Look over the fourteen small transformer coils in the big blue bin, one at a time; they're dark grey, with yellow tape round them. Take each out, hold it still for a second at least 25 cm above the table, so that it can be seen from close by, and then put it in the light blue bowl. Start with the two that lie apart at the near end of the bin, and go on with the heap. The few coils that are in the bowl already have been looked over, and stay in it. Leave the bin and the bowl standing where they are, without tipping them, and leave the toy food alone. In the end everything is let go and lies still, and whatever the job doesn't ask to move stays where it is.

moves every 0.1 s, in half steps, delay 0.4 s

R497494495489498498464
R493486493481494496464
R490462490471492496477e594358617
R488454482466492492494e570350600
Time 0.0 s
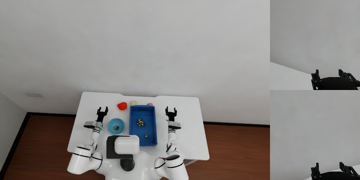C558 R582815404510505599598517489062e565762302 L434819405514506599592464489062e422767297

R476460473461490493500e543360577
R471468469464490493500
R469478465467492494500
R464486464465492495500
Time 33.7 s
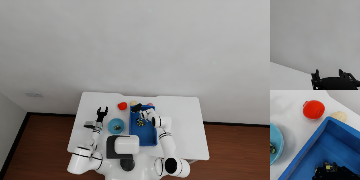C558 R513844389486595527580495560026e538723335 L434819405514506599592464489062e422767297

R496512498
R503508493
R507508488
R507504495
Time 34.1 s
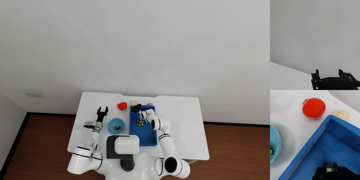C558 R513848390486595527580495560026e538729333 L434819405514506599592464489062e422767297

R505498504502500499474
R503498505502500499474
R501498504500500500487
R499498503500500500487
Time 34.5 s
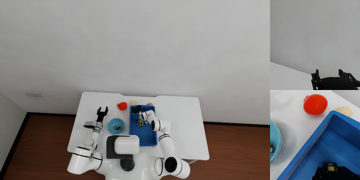C558 R513850388486595526580495560026e538730332 L434819405514506599592464489062e422767297

R499500498500500500487
hold
R501498504
R501498504
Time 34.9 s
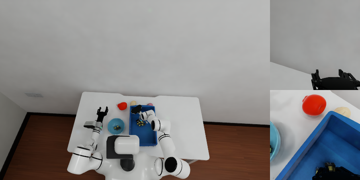C558 R513849389486595527580495560014e538730333 L434819405514506599592464489062e422767297

hold
hold
hold
R501488497
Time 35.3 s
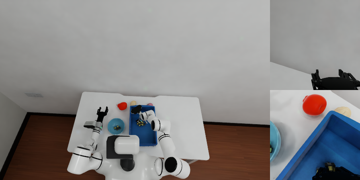C558 R513849389486595527580495560014e538730333 L434819405514506599592464489062e422767297

R501476494
R501452502
R501434502500502500490
R496412498497506499490
R492398496494510499490
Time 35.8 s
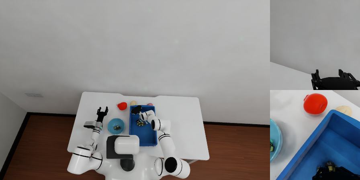C558 R513849387486596526580495560014e538727333 L434819405514506599592464489062e422767297

R487392495493508497490
R483392490492510498490
R475394485493510500490
R473394485493510500490
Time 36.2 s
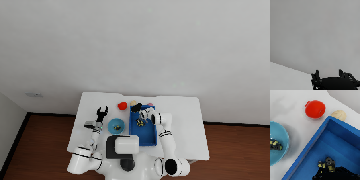C558 R513835384488596523582497558014e537712336 L434819405514506599592464489062e422767297

R467396484493510500490
R464398483493510500490
R466414482492508498490
R469428487492508498490
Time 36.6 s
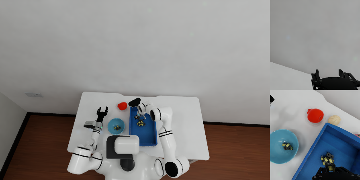C558 R509812380491598516586499551014e533691333 L434819405514506599592464489062e422767297

R475444488491510501490
R479454490493510500490
R488476496496504501490
R493492500
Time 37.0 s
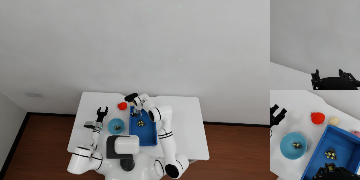C558 R504796376493599511589501546014e530682329 L434819405514506599592464489062e422767297

hold
hold
hold
hold
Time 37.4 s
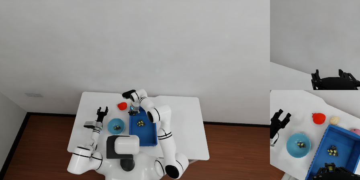C558 R501789375493599508591503542014e529679328 L434819405514506599592464489062e422767297

hold
hold
hold
hold
hold
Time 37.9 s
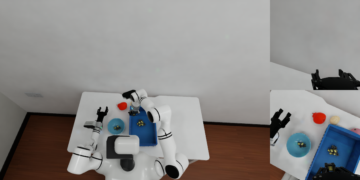C558 R501789375493600507591503542014e529680328 L434819405514506599592464489062e422767297

hold
hold
hold
hold
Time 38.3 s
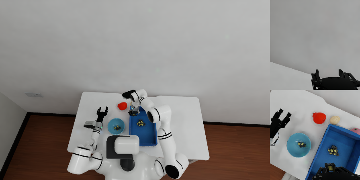C558 R501789375493600507591503542014e529680328 L434819405514506599592464489062e422767297

hold
hold
R488512493504496502490
R478524489505490504490
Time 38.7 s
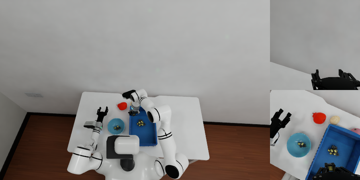C558 R501789375493600507591503542014e529680328 L434819405514506599592464489062e422767297

R464538483505486507490
R459548482507486507490
R475536481502492503490
R474536484502492503490
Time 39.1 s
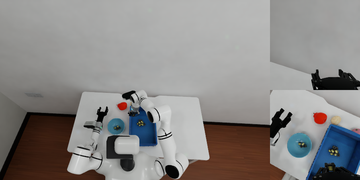C558 R499791374492599508590504543014e528680328 L434819405514506599592464489062e422767297

R462546487506490505490
R461556475502490503490
R463556477502490503490
R462558480505490504490
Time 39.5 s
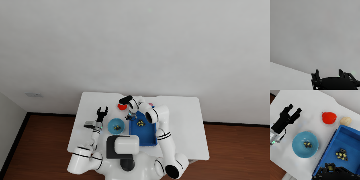C558 R492798371487599510586506550014e526682328 L434819405514506599592464489062e422767297

R465556480505490504490
R465558478503490505490
R463560482503490505490
R466558482503490505490
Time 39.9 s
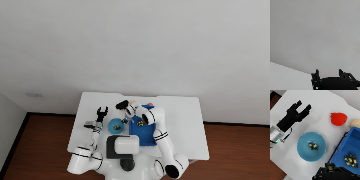C558 R484809367482598513582508556014e522688328 L434819405514506599592464489062e422767297

R466560482505488504490
R467564484505488504490
R472564483503490505490
R479558487503490505490
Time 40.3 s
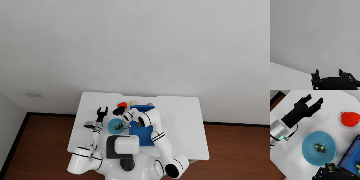C558 R476820364478596514578509562014e518697329 L434819405514506599592464489062e422767297

R484550491503490505490
R488540493502492503490
R492522496
R492520496
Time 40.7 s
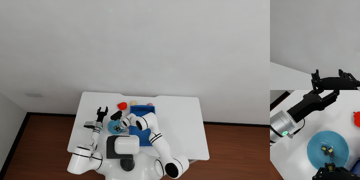C558 R469832361473595515573510568014e516708328 L434819405514506599592464489062e422767297

R493522497
R498524494
R499518496
R501512497
